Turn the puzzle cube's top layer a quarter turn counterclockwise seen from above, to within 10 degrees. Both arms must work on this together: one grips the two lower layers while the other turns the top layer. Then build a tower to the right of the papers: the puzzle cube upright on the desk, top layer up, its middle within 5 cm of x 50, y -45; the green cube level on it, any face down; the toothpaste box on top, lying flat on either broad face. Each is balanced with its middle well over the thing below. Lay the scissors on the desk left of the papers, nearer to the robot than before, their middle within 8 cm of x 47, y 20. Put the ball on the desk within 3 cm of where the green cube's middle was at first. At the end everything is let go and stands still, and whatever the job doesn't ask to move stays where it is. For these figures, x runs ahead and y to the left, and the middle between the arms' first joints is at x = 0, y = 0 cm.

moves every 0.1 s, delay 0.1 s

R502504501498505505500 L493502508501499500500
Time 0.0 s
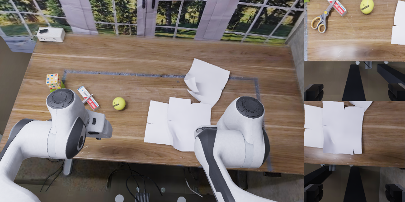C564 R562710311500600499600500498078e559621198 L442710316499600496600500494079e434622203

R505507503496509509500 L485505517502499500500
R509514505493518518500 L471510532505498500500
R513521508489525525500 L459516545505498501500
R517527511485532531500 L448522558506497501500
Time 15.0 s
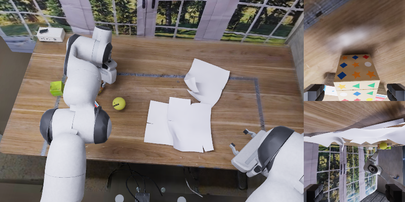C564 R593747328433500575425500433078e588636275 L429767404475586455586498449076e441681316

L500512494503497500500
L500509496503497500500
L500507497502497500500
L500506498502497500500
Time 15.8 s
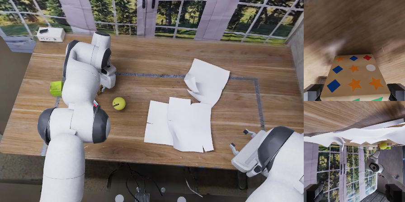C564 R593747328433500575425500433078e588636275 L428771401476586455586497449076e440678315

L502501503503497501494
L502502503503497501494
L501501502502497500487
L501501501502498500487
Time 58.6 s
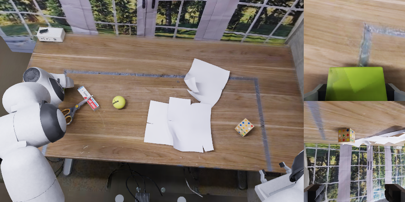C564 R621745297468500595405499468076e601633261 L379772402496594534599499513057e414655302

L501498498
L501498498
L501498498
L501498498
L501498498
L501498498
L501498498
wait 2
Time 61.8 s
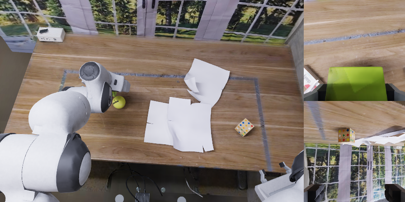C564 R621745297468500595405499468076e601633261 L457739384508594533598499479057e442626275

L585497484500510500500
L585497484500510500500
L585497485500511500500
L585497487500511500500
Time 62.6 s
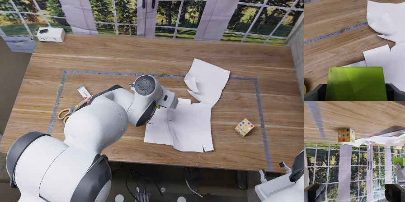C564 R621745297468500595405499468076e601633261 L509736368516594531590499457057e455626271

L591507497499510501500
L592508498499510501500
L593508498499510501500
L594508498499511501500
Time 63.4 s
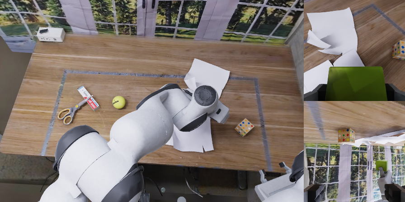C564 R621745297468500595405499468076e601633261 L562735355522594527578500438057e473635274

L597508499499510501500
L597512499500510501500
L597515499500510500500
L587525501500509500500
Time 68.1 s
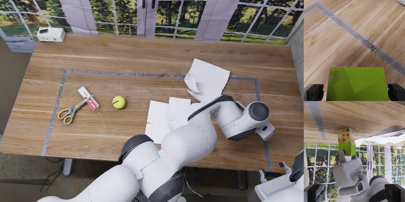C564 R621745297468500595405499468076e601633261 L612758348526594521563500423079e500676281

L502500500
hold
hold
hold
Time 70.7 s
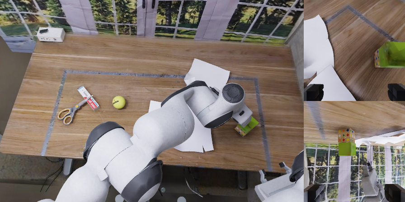C564 R621745297468500595405499468076e601633261 L579740356523595521567500425078e481647281

L393500484498504502500
L395499485498503501500
L396499485498503501500
L396500486499503501500
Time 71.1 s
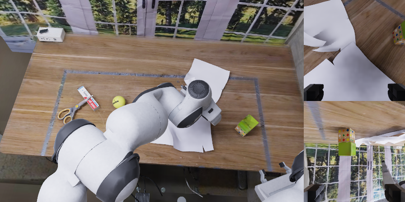C564 R621745297468500595405499468076e601633261 L551742358521596518566499425078e467636279

L397500486500503501500
L398500486500503501500
L400500486500503502500
L401500487500503502500
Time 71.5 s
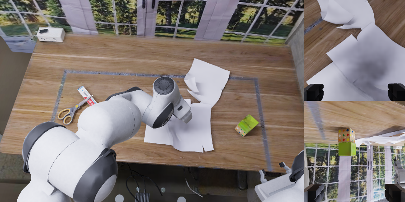C564 R621745297468500595405499468076e601633261 L522743360520597516567498425078e455629276

L402500487500503502500
L403501487501503502500
L403501488501503502500
L404501488501503502500
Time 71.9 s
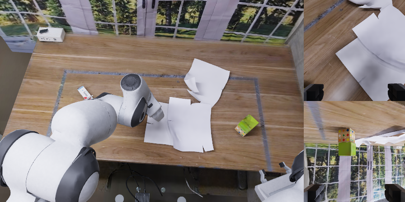C564 R621745297468500595405499468076e601633261 L493745362518597514567498426078e446625273

L405501488500503503500
L406502488500503503500
L407502487499503503500
L407502488499503503500
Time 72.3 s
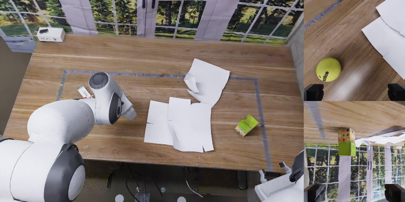C564 R621745297468500595405499468076e601633261 L465746364517598514567499426078e439623271

L408502488499502502500
L409503489499502502500
L410504490498503502500
L413510493498503502500
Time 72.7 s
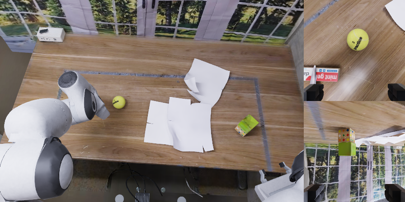C564 R621745297468500595405499468076e601633261 L436748365514598513567500426078e432623271

L415518497498503502500
L429532501498503501500
L442545503498504501500
L464549504498504501500
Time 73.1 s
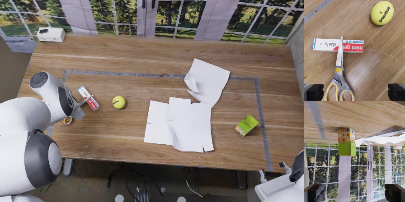C564 R621745297468500595405499468076e601633261 L411751365513599512568500427078e425625273

L479548505499504501500
L491539505500504501500
L496530503500504502500e496516521
L497517500501504502500e500509512
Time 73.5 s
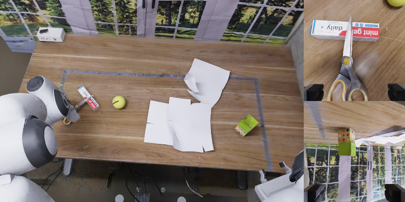C564 R621745297468500595405499468076e601633261 L405763367513599510568498427078e420632282

L498508499501504502500
L499503498502504502500
L500501497502504501500
L499501496501503501500
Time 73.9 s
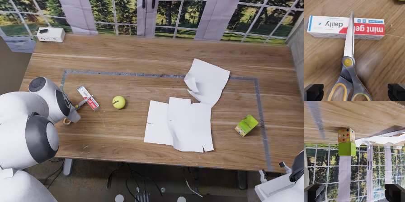C564 R621745297468500595405499468076e601633261 L404766368513599509567498426078e419634285

L499502495501503501500
L500502495
L501502496
L502502496
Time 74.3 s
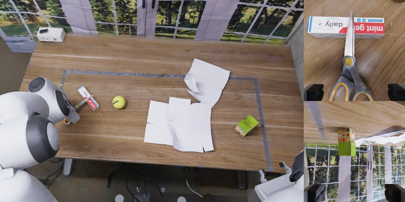C564 R621745297468500595405499468076e601633261 L404766368512599510566499425078e420634285

L501501496
L500500497
hold
hold
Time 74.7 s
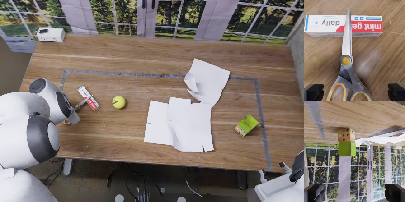C564 R621745297468500595405499468076e601633261 L404767367512599510565499424078e420634285

L500498500
L500498500
L500498500
L500498500
L500498500
L500498500
L500498500
L497500508
L493502516500501500500
L496509521
L500517522
L505525520
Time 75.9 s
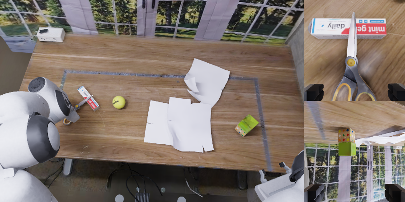C564 R621745297468500595405499468076e601633261 L403766369512599511565501424078e420634285

L509531518
L509530515
L508527513
L505521511
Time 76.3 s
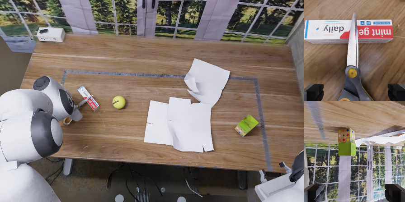C564 R621745297468500595405499468076e601633261 L406771372512599510564500423078e420638290

L504517510
L502513509
L501510508
L500509508
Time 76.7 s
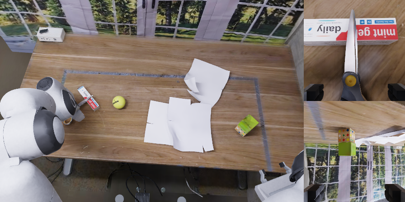C564 R621745297468500595405499468076e601633261 L407773373512599510563500423078e420640292

L500509507
L500509507499499500494
L500509507499499500494
L500509507499499500489
L500507505499499500489
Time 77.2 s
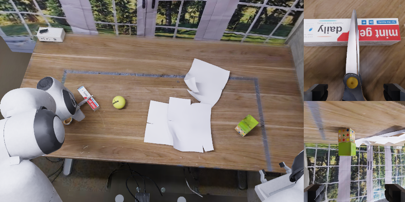C564 R621745297468500595405499468076e601633261 L407774374513599510564500423068e419640293

L500505503500499501494
L500501501500500501489
L499499499500500501489
L499497498500501501489
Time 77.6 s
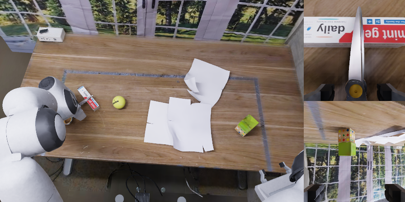C564 R621745297468500595405499468076e601633261 L408777375513599510565499424042e419642294

L499497498500501501489
L499497498500500500489
L499497498500500500489
L499497498500500500489
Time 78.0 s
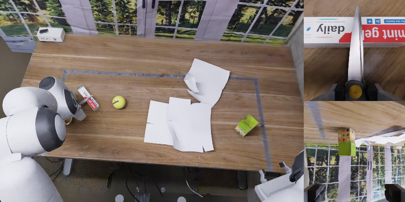C564 R621745297468500595405499468076e601633261 L407777375512599509564499423025e419642294

L499497498500500500489
L500497498500500500489
L500497498500500500494
L500497498500500500494
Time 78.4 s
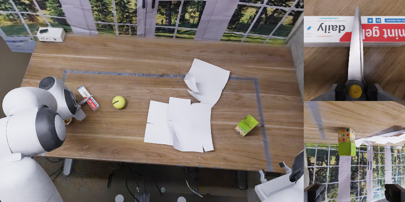C564 R621745297468500595405499468076e601633261 L407777375512599509564500423024e419642294

L500497498500500500494
L500498498500500500504
L501498498
L501499497
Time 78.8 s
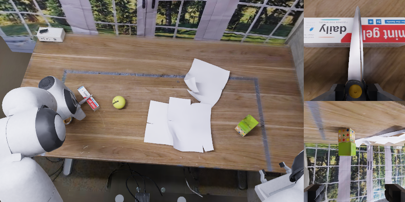C564 R621745297468500595405499468076e601633261 L407776375512599510564500423024e419642294

L501500497
L501500498
hold
hold
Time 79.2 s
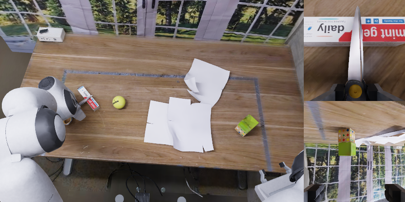C564 R621745297468500595405499468076e601633261 L407776374512599509564500423024e419641294

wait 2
L500488501
L500477501
L502459499
L504445496
L514446488498500501500
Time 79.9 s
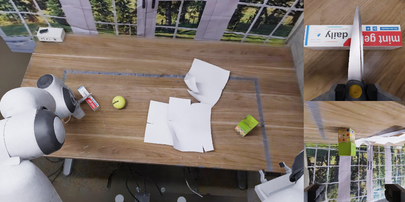C564 R621745297468500595405499468076e601633261 L407772375512599510564500423024e420640292

L523452481497500502500
L542470469496500503500
L556486461495500504500
L569498453495501505500
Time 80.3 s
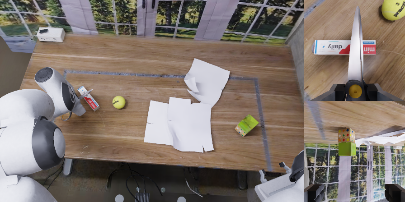C564 R621745297468500595405499468076e601633261 L414756371510599509565500424024e426630281

L574503450495501505500
L574504450496501506500
L571503451496500506500
L558507459498500505500
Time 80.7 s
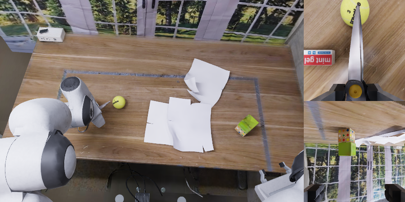C564 R621745297468500595405499468076e601633261 L436758356505600502564498423024e434625274

L547512468499500504500
L529525479
L517536488
L507541497
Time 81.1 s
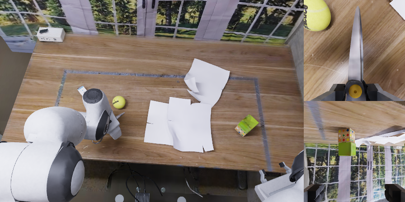C564 R621745297468500595405499468076e601633261 L451761345501600500564499423024e439623271

L501545503
L500541507
L501537509
L502529511
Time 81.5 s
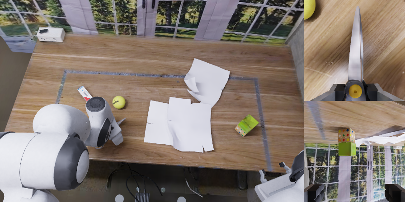C564 R621745297468500595405499468076e601633261 L451770342501600500564500423024e440627277

L503524512
L503519512
L503517511
L502514511
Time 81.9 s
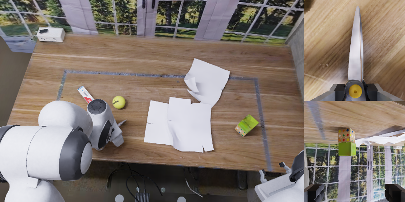C564 R621745297468500595405499468076e601633261 L451775342501600500564499423024e440630282

L502512511
L502510511
L502510511
L502510510500500501533
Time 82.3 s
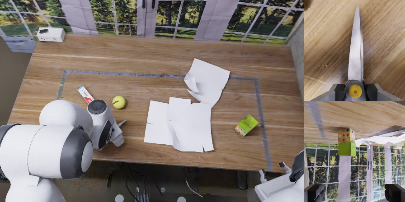C564 R621745297468500595405499468076e601633261 L451776342501600500564499423024e441630283

L502510509500500501533
L502508506499500500524
L501506503
L500502501
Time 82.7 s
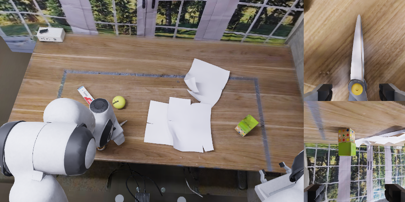C564 R621745297468500595405499468076e601633261 L452778345500600500564500423057e442632285

hold
L499497499
L499496498
L499496498
L499496498
L499496498
L500496498
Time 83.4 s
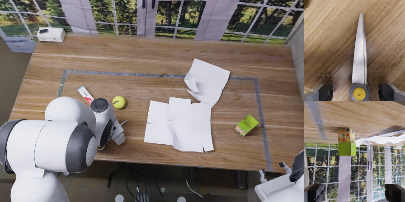C564 R621745297468500595405499468076e601633261 L452779345500600499564500424056e442633287

L501496498
L501496498
L500497498
L500497497
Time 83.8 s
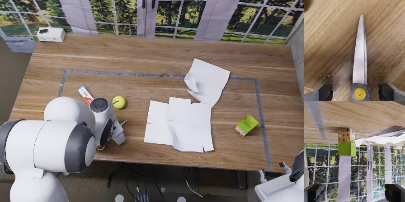C564 R621745297468500595405499468076e601633261 L452779345500600500565499424056e441633286

L499499496
L499499496
L499500498
hold
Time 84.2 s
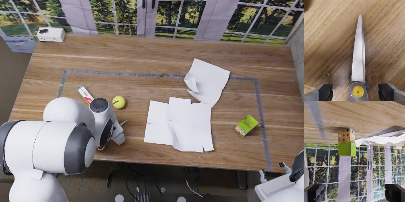C564 R621745297468500595405499468076e601633261 L452778345500600499565499424056e441632286

hold
hold
L500490501
L500480501
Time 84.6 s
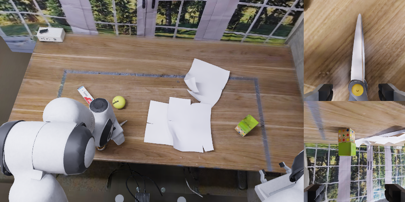C564 R621745297468500595405499468076e601633261 L452778345500600499564499423056e441632285

L501461502
L501446503501499500500
L502438509501495500522
L503437514501492500522
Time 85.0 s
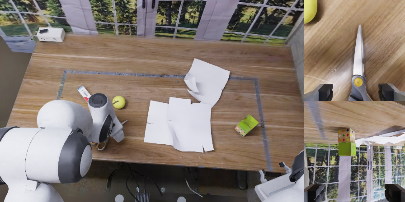C564 R621745297468500595405499468076e601633261 L452769346500600499565499424060e440628279

L506450525501487500514
L509464536501482501500
L513483553500475501500
L517498566500470501500
